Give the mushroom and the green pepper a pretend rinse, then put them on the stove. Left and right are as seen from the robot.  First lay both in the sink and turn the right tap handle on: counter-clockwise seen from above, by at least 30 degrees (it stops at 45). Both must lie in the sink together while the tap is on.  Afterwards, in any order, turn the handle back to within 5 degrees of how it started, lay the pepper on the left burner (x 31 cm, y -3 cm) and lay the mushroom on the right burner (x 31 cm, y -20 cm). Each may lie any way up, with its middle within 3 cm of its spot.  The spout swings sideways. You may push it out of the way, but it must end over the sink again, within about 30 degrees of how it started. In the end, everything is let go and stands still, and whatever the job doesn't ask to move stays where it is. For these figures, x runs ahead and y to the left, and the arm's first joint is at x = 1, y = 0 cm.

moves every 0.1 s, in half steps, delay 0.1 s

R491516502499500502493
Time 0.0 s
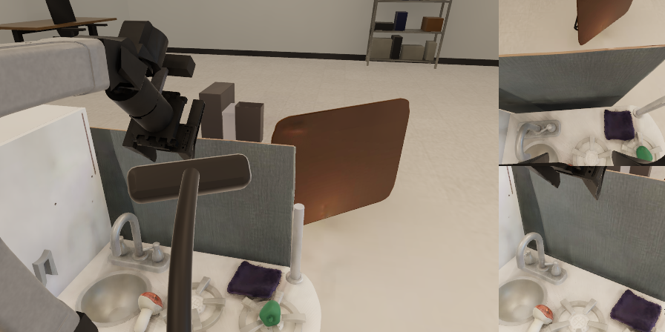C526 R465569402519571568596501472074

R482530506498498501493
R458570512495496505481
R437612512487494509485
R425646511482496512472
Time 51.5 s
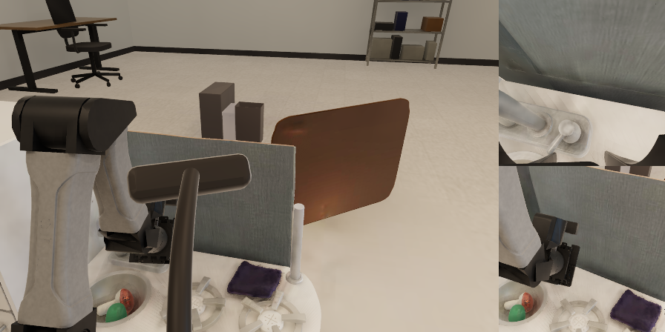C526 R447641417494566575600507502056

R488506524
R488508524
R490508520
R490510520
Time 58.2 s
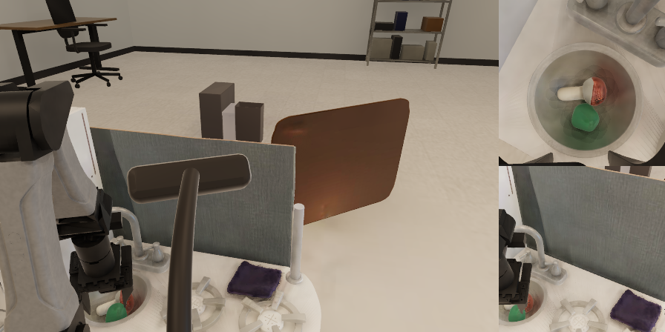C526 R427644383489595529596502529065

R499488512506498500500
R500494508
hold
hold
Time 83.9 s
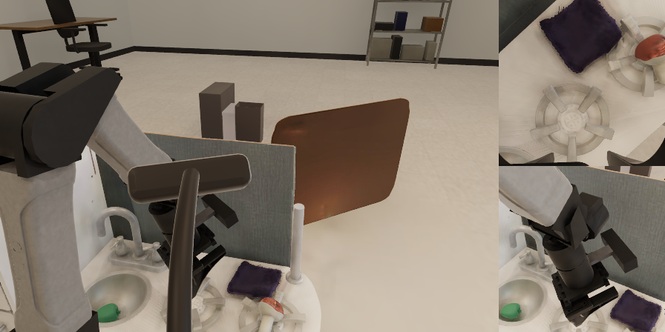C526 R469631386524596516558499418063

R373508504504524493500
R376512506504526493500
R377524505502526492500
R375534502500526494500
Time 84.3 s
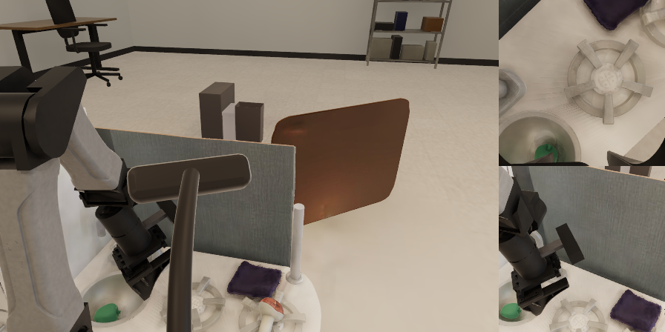C526 R443635388527595517556499417063

R381532512504524493500
R384526523508524494500
R415514525510522494500
R443506520507520496500
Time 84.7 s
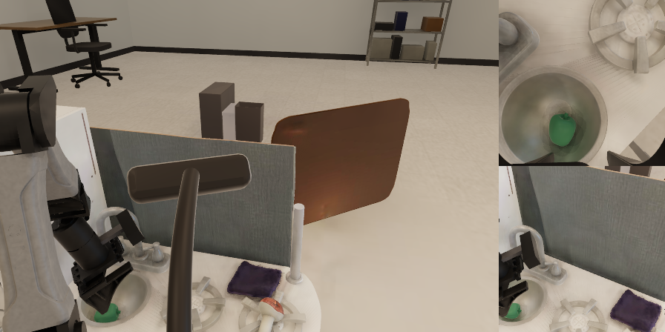C526 R422643387529595513552496415063

R478494513505516495500
R496490509503512495500
R504488507502508492500
R504488507502506492500
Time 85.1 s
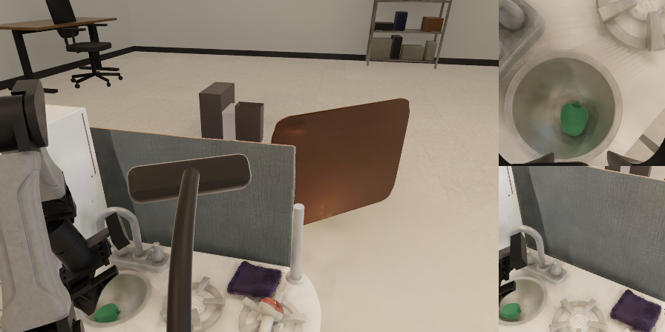C526 R417644388529595513547498412063

R502488507502504494500
R502488507503504495500
R500490506
R499492504
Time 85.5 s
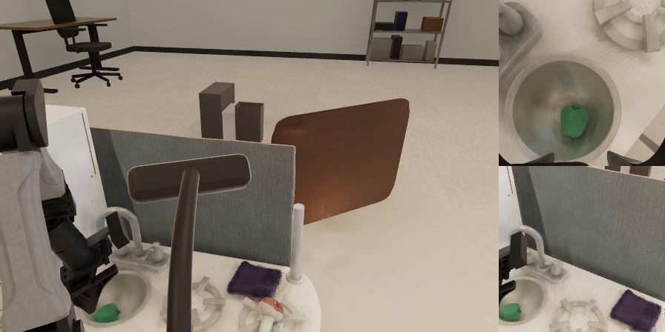C526 R418644389531594513545497411063

R497494503
R497494503
R499496502
hold
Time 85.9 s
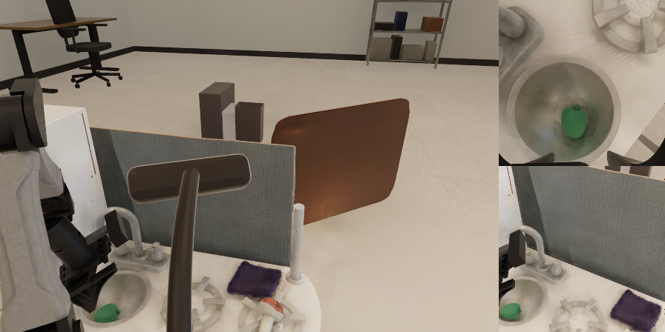C526 R418643389533593513544497410063

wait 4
R502504507498496501500
R507510512495494503500
R516526527488488507500
R521542539483482510500
R521558537480482511500
R512566526482480514500
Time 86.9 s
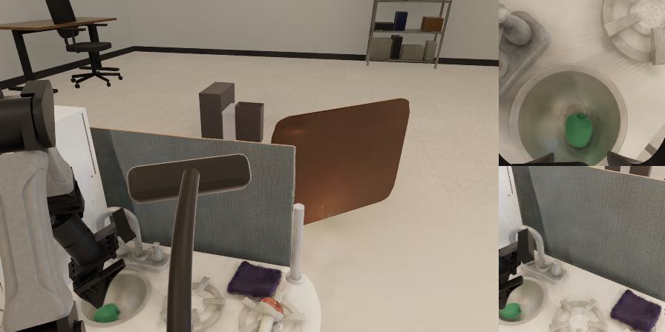C526 R421646393532594510547494412063

R499562512487482511500
R492560508493486511500
R489552503497490510500
R489546503500494508500
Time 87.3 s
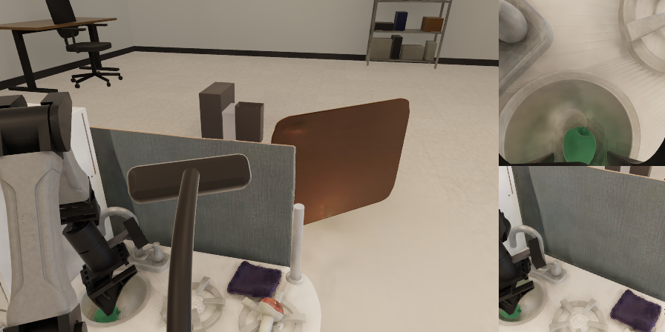C526 R423653394529595505552489415063

R490542499500496508500
R491542494500496508500
R494538490498496506500
R495534486497496505500
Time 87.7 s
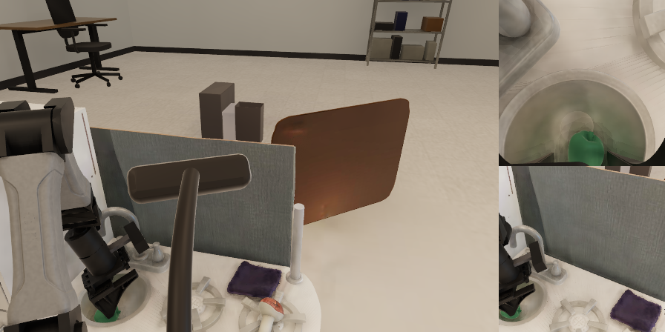C526 R422657396528596508552491415063

R498530483495496505500
R500526484495496505500
R501526482493496504494
R501526482493496504494
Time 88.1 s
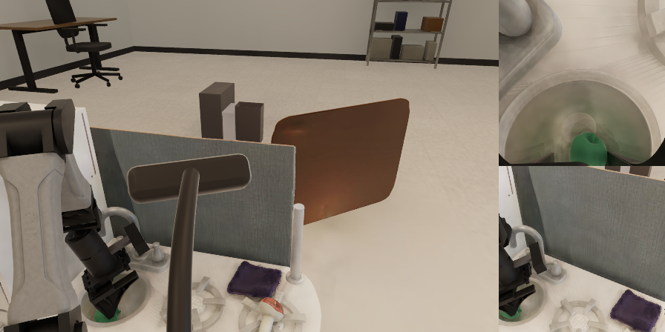C526 R422657396528596509552492415063

R499524481493496504488
R499520481493498504488
R499512489495498503488
R498508491498498501488
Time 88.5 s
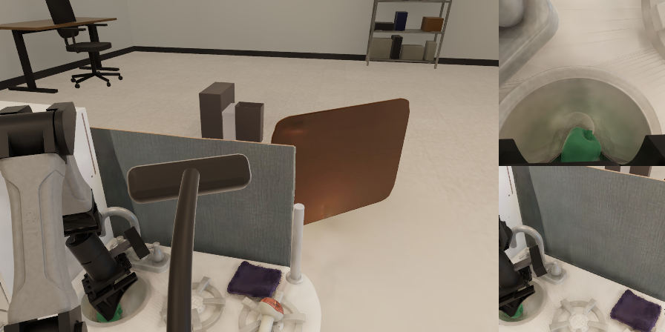C526 R422659395527596507554491416044

R498508491498500501494
R500508492498500501489
R500508492498502501494
R500508492498502501494
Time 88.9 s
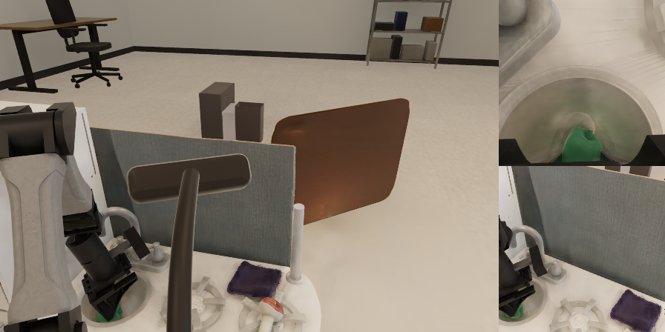C526 R422659395527596508554492417042

R500504492498502501494
R500500492498502501504
R500482492
R500464492
R502434492
R503404497
R505384505
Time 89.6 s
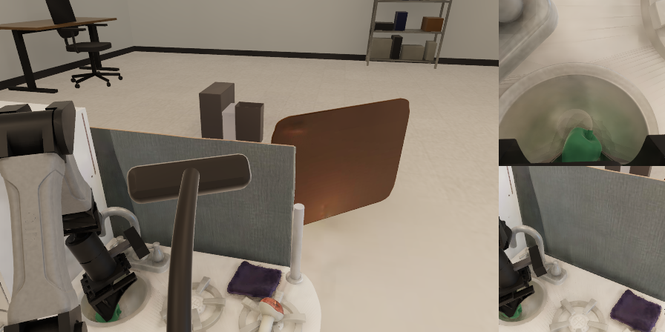C526 R421657394526596506555491417042

R506380510
R508402508
R508422508
R507444506
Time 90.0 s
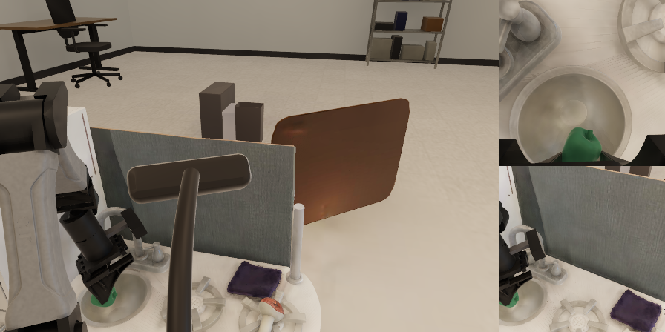C526 R421645394525597506555491417042

R506456510
R503460513
R501460519
R500460523506502500500
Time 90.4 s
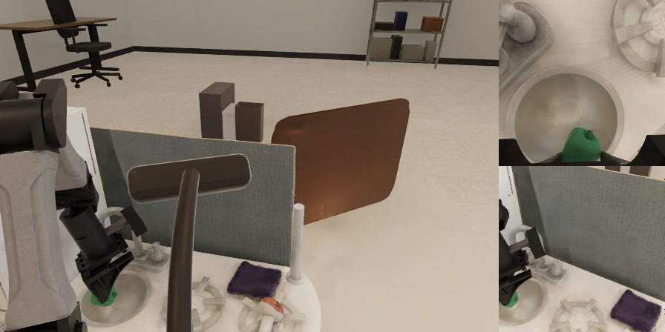C526 R422644392526597504555489417042

R500460523508502500500
R499466520508500500500
R501478513
R503492505
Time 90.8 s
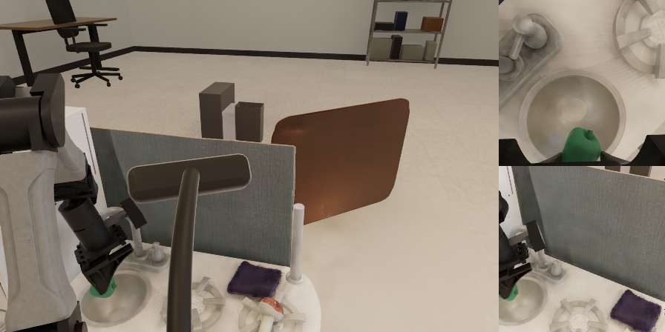C526 R421639395525597507554492416042

R505502497
R505502495
R505502497
R502504501
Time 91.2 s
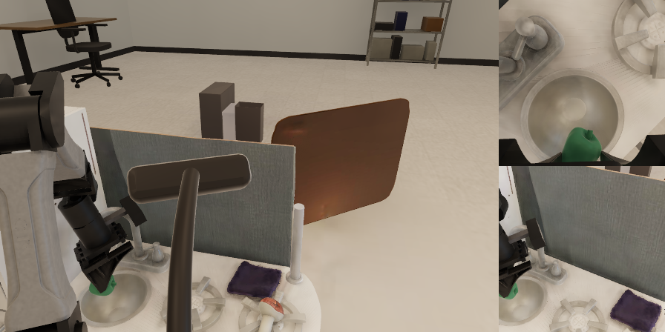C526 R422638395525597506554491417042

R502504501
hold
hold
hold
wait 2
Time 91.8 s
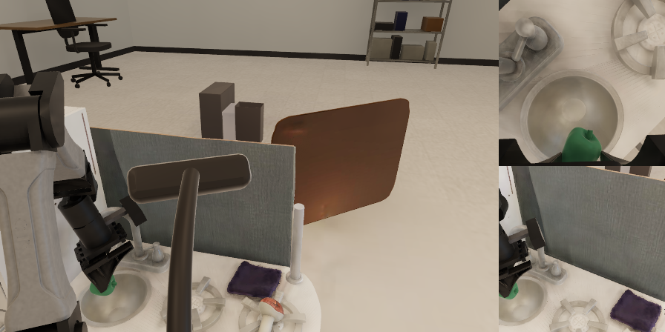C526 R422638395526596506554491417042

hold
R517498498
R536494497
R563488496501498502500
R581482492
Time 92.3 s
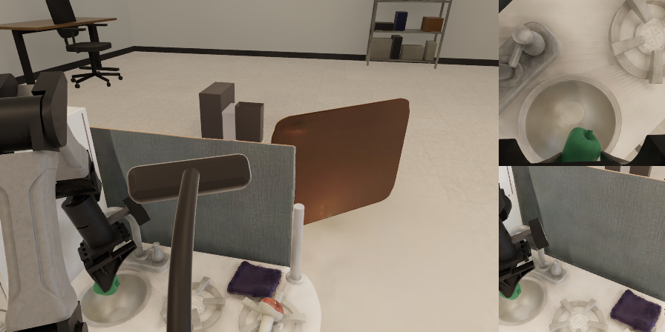C526 R425638395526596505554490416042

R585478493505494503500
R552482499507492504500
R549486501509488506500
R558490499507488506500
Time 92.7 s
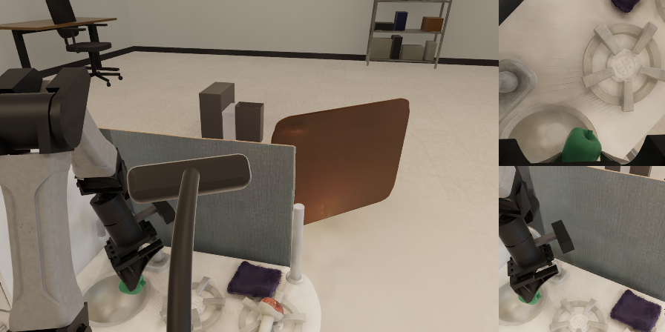C526 R438636394526596504552490415042

R571488498508488508500
R558490501507492506500
R553492502508488508500
R553496502508486508500
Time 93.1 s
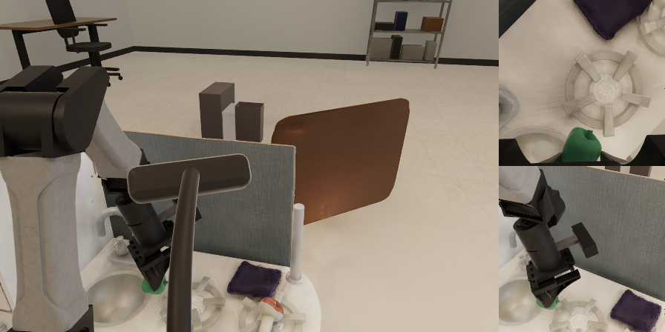C526 R451635393526596506553491416042

R566498499508486508500
R556496500509490506500
R549502503509488506500
R543508503508486508500
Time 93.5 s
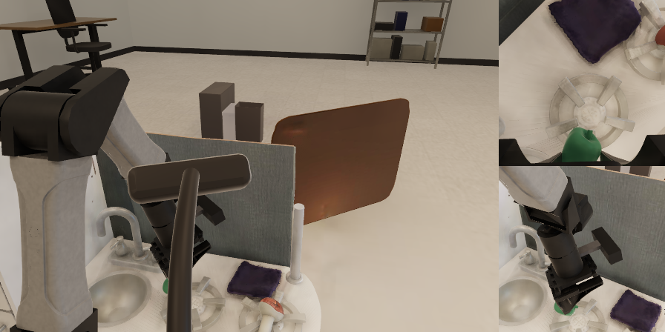C526 R463635392525597507555492417042

R541514503508488508500
R532514502508490508500
R516526502506490508500
R499536502504490507500
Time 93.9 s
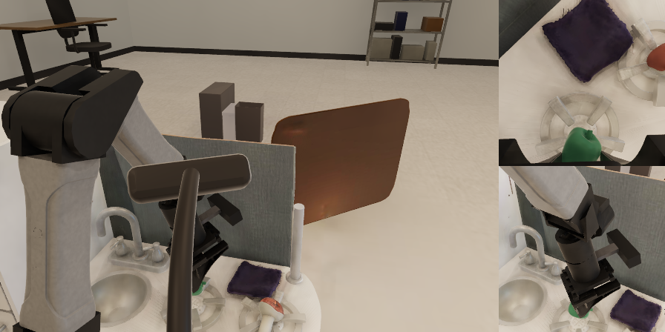C526 R470634392524597510557495418042

R492544498502492509500
R489544495500494508500
R489538495500496508500
R490534497502498507500
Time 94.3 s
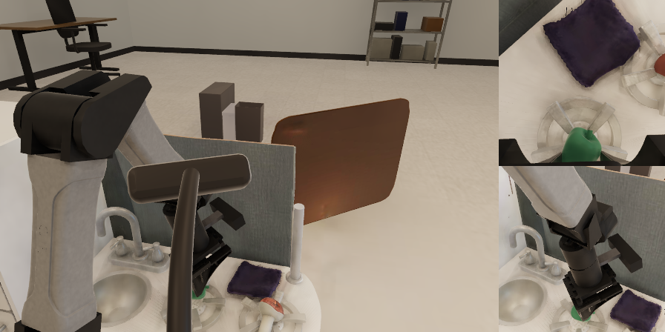C526 R472638392523597512559496420042

R488534497502498507500
R487532494500498506500
R487530494500498508500
R487530494500498508500
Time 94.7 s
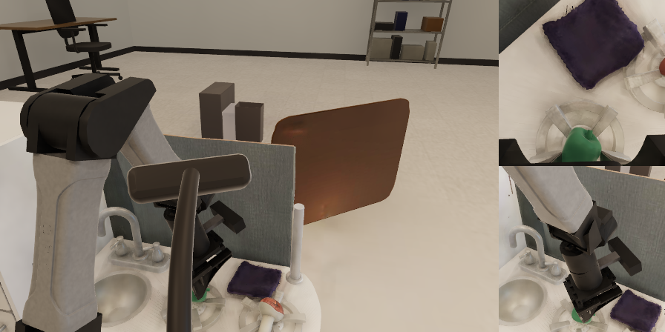C526 R472640393523596513560496420042

R487528494500498508500
R487528494500498508500
R487528494500498508528
R487528494500498508528
R487528494500498508520
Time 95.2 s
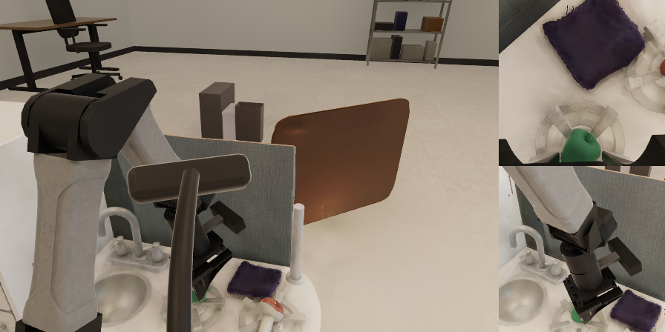C526 R472641393523597513560497420060

R489516493500500506500
R494504498
R499498504
R499498504
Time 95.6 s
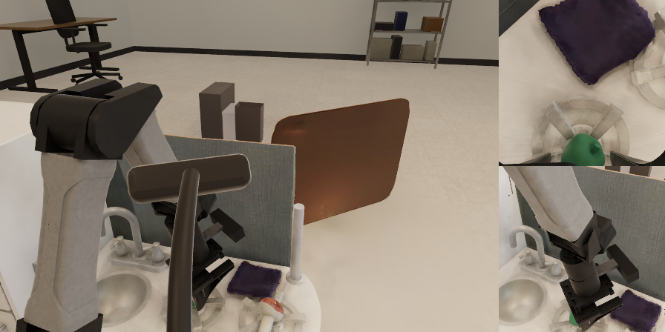C526 R470644392520597513560498420070

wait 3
R501490498
R501482498
R501456498
R501430498
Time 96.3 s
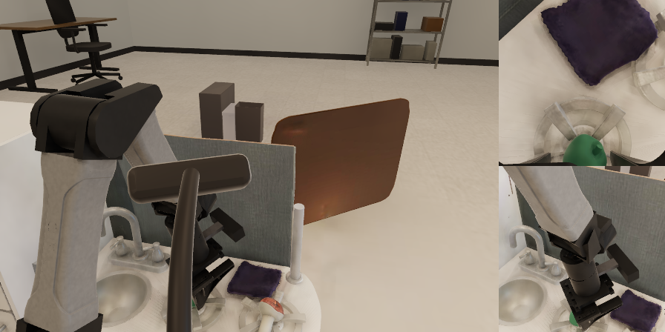C526 R470644392520597513560499420070

R493396504502502501500
R486374513508504500500
R455366528519510505500
R423368531528516512500
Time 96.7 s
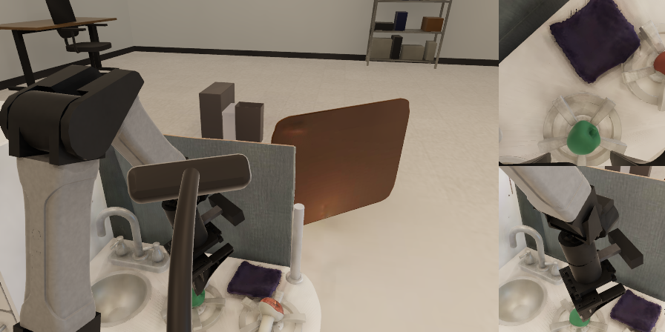C526 R470634392520597515560500420070

R389376537537522518500
R373382543542526521500
R373404551538528520500
R374428554530528520500
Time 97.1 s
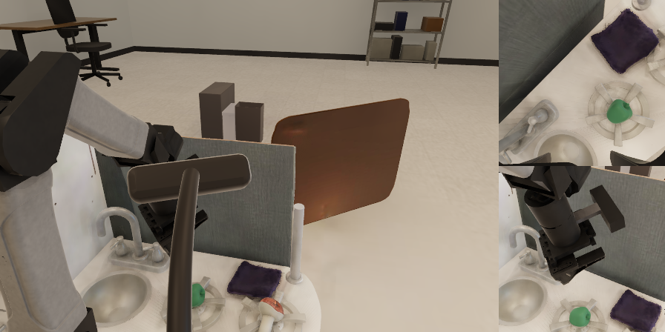C526 R455612401517592536555521419070

R381464566515524514500
R391476585508522508500
R401488600506520502500
R406500595502518499500
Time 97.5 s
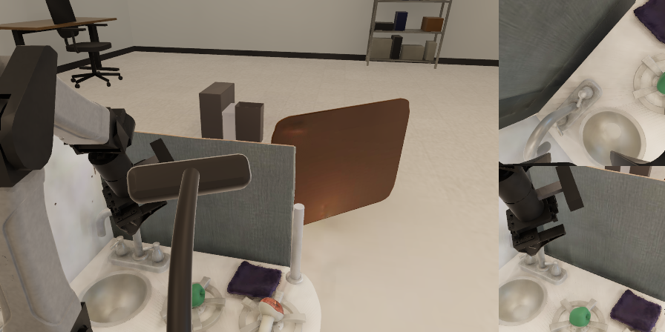C526 R434607412511589544549533420070

R430518570499516498500
R451530553497516495500
R480544530497514495500
R497554520499512496500
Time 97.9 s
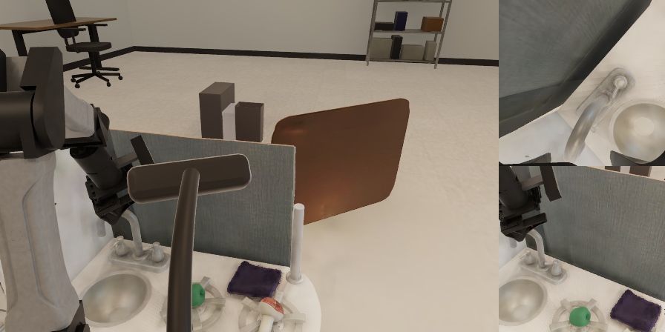C526 R421612424511590543547533418070

R501554519503510497500
R501556521505508495500
R502550515505506495500
R501540513505506495500
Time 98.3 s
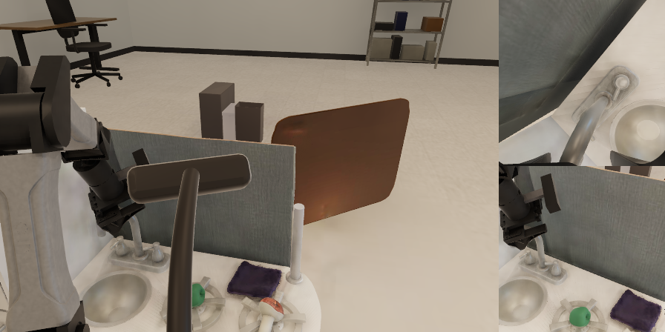C526 R420620425513590541545532417070

R501520511505506497500
R501508511505506497500
R500504508503506497500
R501506504503504497500
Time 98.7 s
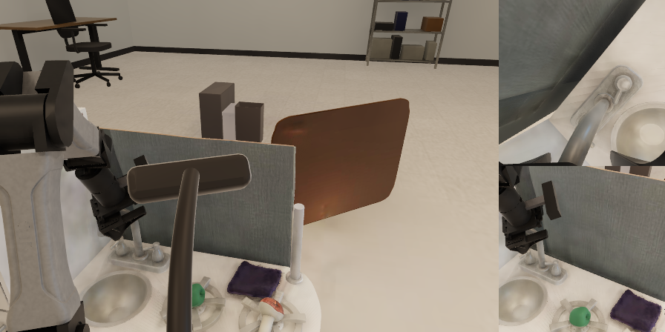C526 R420623426513590542545532417070

R501506502501504496500
R501506502501504496500
R502506501499504496500
R500506500
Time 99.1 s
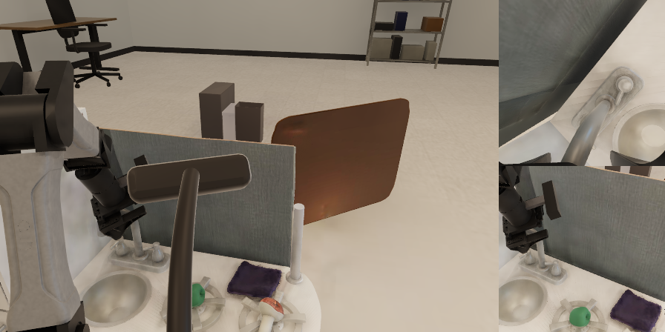C526 R421624427514589543544533416070

hold
hold
R499496502
hold
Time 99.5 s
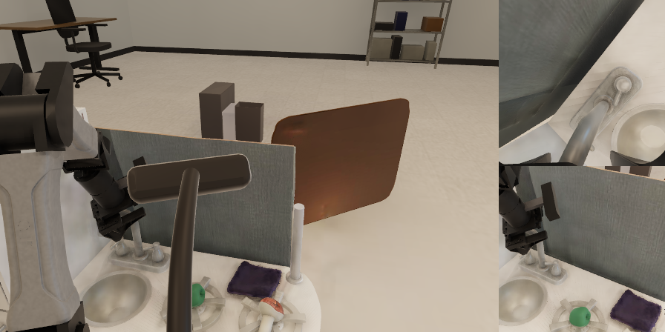C526 R421624426516589542544532416070

hold
hold
R499496502
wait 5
R502498494500496500500
R504498485499494498500
R507498467495484495500
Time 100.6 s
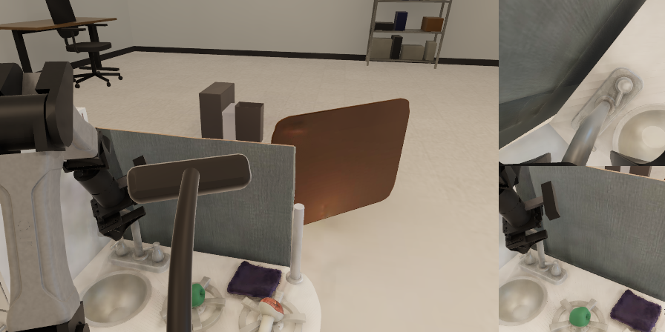C526 R421624427516589543544533416070

R511498451493476494500
R521496437490462489500
R525486436491452487500
R531480446490438483500
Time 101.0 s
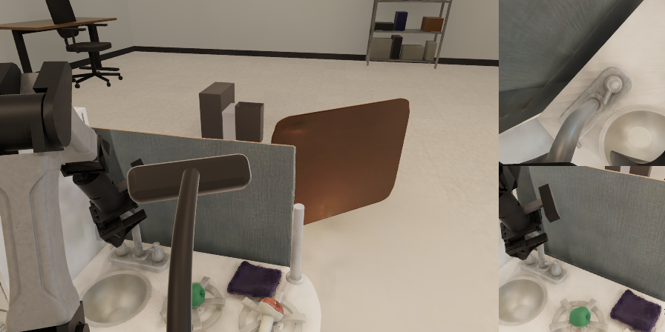C526 R422625421515590540553527420070

R538480450491430481500
R545482454489426479500
R550486453490426477500
R539490461491438481500
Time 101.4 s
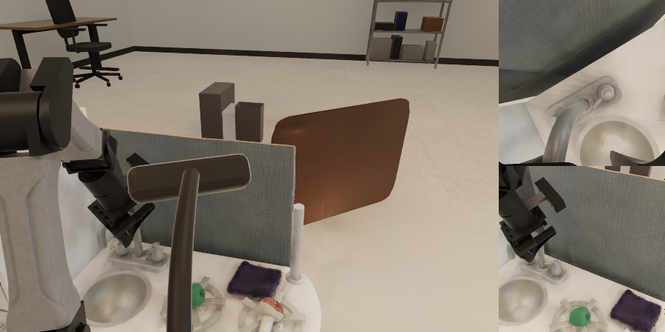C526 R427623417512591541576518438070

R530492465493450486500
R518494470494466492500
R512494472497478497500
R509494475496486499500
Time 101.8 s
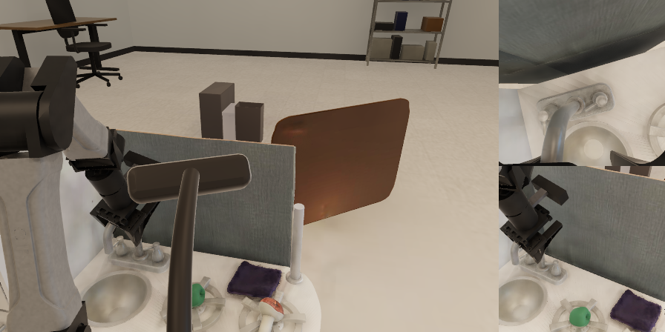C526 R430623415510591540588511455070

R506494477498490499500
R506494479498492501500
R506494479498494501500
R505494483
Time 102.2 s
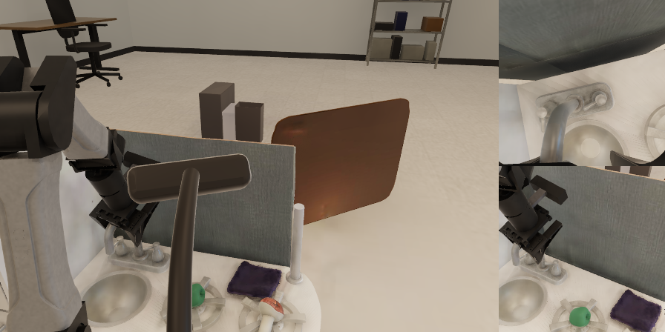C526 R431623413509591540590510458070

R503496488
R502500494
R501502496
hold
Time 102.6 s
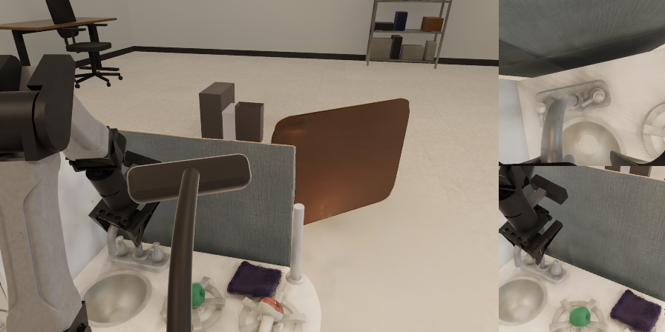C526 R431622412507591540591510459070

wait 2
R496498499
R490494497
R482478489
R475462483
R477438469
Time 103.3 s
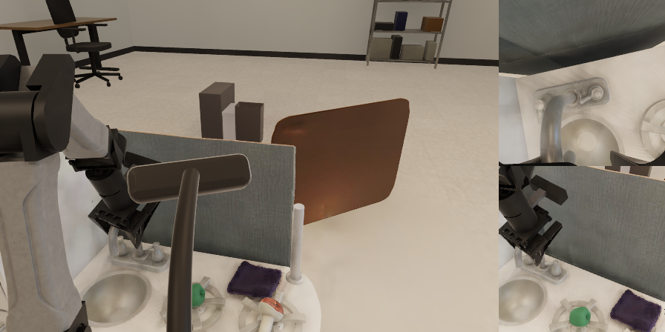C526 R431621410507592538591510460070

R477422461
R507422450505502497500
R531430444504500493500
R558450445503498488500
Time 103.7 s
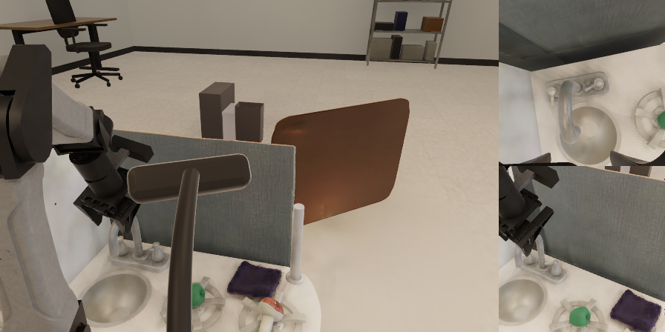C526 R429608405505591542592512462070

R573468449502494486500
R585478454502492484500
R582480458504488485500
R576476462506486485500
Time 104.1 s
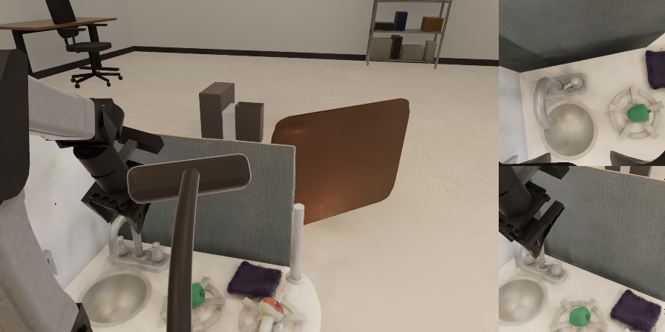C526 R440601396510589545592509462070

R568476468506484485500
R544482481505484489500
R538488483503484490500
R533490484502484492500
